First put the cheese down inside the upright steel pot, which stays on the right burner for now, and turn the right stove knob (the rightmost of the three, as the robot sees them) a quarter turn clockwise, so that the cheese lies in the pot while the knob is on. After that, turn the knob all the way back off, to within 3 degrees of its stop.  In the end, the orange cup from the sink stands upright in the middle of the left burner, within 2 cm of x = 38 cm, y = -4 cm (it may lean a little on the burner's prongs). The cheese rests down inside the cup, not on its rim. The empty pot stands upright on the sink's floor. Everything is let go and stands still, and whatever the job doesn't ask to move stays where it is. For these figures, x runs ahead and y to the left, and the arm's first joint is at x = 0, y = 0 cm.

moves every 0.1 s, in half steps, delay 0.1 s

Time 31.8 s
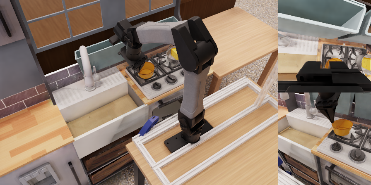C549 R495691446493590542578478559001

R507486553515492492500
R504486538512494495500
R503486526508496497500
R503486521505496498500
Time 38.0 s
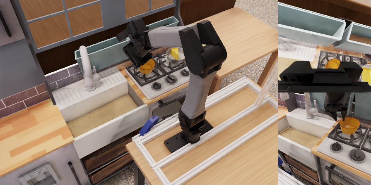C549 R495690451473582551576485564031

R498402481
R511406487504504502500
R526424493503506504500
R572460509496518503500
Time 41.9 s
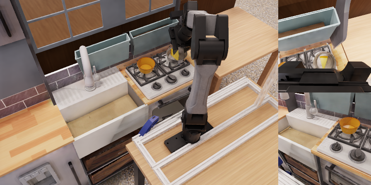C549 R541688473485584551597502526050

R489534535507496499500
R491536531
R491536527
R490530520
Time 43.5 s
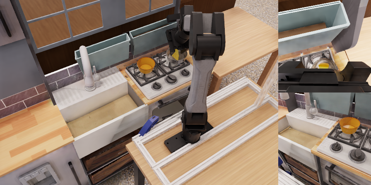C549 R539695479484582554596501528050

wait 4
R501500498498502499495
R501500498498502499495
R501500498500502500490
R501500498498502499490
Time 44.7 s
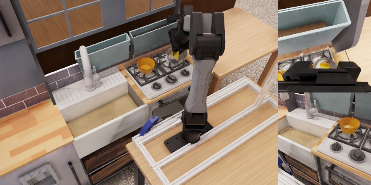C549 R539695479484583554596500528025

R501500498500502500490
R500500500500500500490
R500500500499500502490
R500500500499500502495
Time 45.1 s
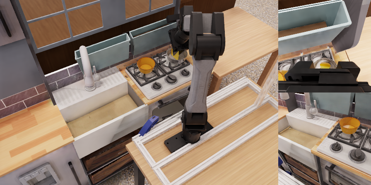C549 R539695479484583554596500528022

R501500498500500500495
R501478498500502500495
R501456498500502500505
R501418498
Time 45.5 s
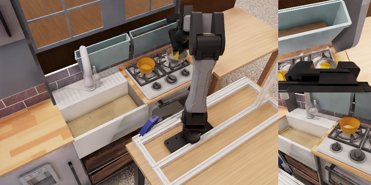C549 R539695478484583553596501528022

R499382502
R496368507
R496374503508500502500
R478410482
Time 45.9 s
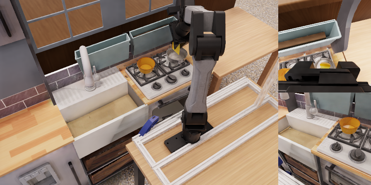C549 R539684480484584553596500528022

R460442467
R426462450
R406470442
R397478434
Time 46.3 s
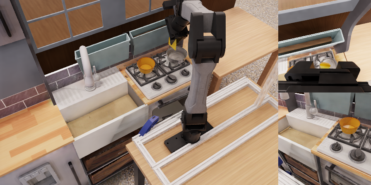C549 R532678476483584552595500530022

R399482437504506502500
R414486449505510503500
R425488458508512502500
R435494468510514503500
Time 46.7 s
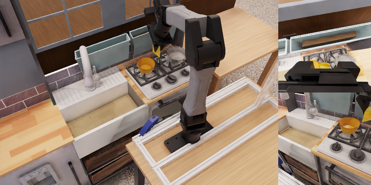C549 R514680464483586549594500533022

R440498477512512504500
R452494490514512507500
R463488498514510507500
R479478510516510508500
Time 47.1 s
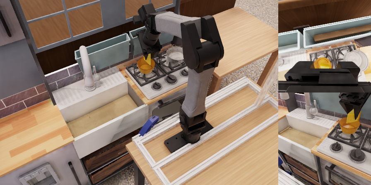C549 R505684458485587547595499532022

R488472514516508508500
R492470516513506509500
R494470513512504508500
R494470513512504508500
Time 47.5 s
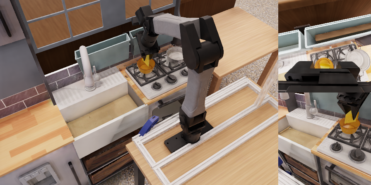C549 R504685458487586549596498529022

R494470513512502508500
R495472511511502505500
R496482509509502504500
R497492505
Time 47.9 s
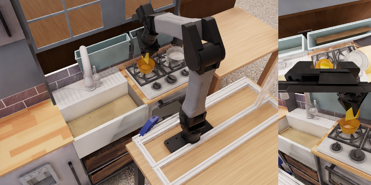C549 R503682459485584553596500528022

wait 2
R500504496
R502504496
R502504496
hold
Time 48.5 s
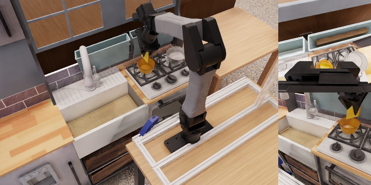C549 R503681459485583554596500527022

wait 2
R498516499
R498530499
R498536499
R496536503
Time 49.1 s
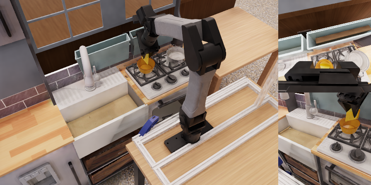C549 R503685458485583553596500527022

R494530508
R493528510
R495530511
R496534509
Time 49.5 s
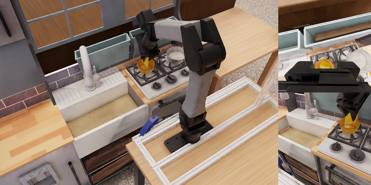C549 R503687458484582555596500528022

R496538509
R496542507
R497538505
R498532504495500497500
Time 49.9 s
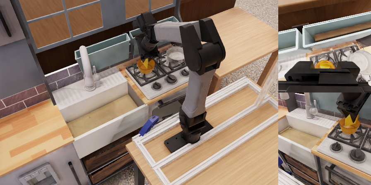C549 R503689459484581556596500528022

R498526504495500497500
R498524504495500497500
R499524502495500497500
R499524502495500497500
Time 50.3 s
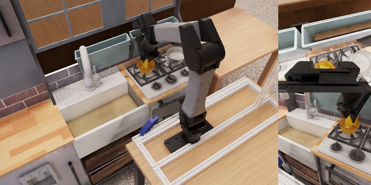C549 R503690459484581556596500528022

R500520500495500497500
R500510500
hold
hold
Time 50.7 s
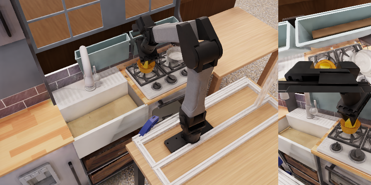C549 R503693459485583554596500528022

hold
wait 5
R499498502500500500519
R499498502500500500519
R500474500500500500512
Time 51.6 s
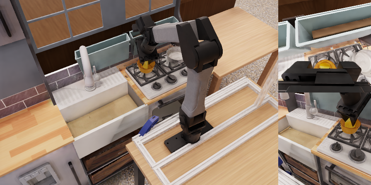C549 R503693459485583554596500528035

R500450496
R502422492
R505404485
R519416480499504502500
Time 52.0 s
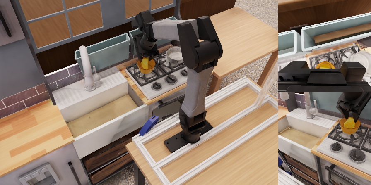C549 R502688460485583554596500528038

R530432479499508502500
R567464486496526504500
R597486497494542508500
R637496512496562512500
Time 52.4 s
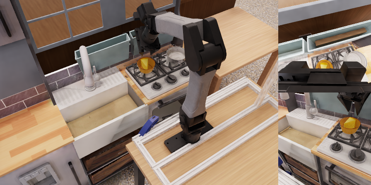C549 R505680460486582555597501522038

R657504512497572514500
R654510509499574515500
R644510511501572516500
R616506513506562514495
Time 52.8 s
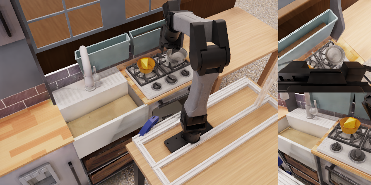C549 R530682464502583555599507485038

R598502515510552512495
R569504509509538509493
R551504505505528507500
R527506500504518504500
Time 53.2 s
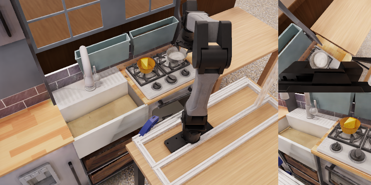C549 R546682467513582556590513459028

R513508497501510503500
R507508495
R508510493
R508510493
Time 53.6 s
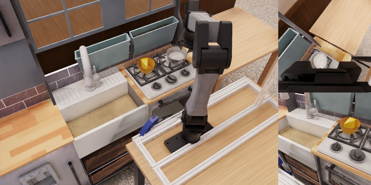C549 R547682468514581557588515456028

R508510493
R506510492
R506508492
R504502496
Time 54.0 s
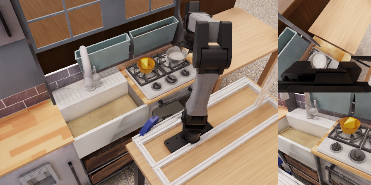C549 R547683467515582556588515455028

hold
R500496500
R499496502
R499496502
R499496502
R498496499
hold
R498496499
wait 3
R504514511
R507530521
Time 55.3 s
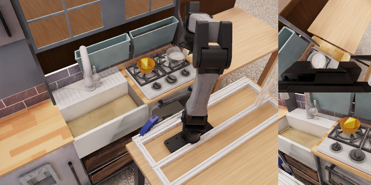C549 R548683467515582555588515454028

R508542529
R508558529
R507564521
R503562517
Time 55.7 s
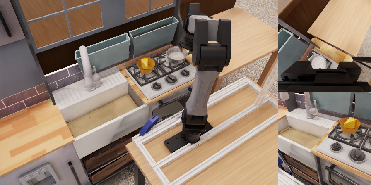C549 R549688471515581557587516454028

R502552514
R500548513
R499538511
R501530507
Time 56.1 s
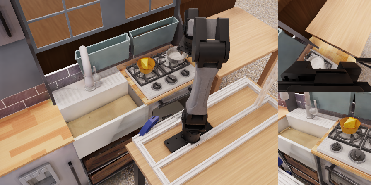C549 R549692472515581557587516454028

R500522504
R499522502
R500522500
R501522498
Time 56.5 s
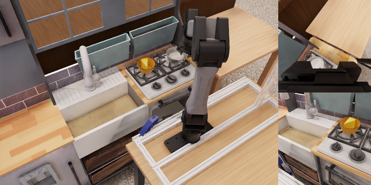C549 R549693473516580558587516454028

R499520497
R499512497
R499506497
R500502500
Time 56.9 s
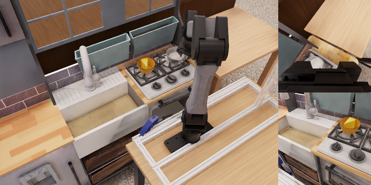C549 R549695473515581556587515454028

hold
R501502498500498500472
R500500500500498500472
R500500500500500500486
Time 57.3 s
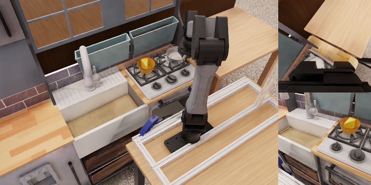C549 R549696473516581556587515454010

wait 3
R498492499
R498482499
R503456495
R506430492
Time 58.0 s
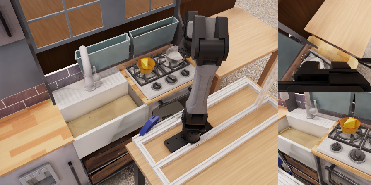C549 R549696473515582556588515454005

R506394483500496500496
R503358479504494500496
R474360463508476502496
R443380443508460502496
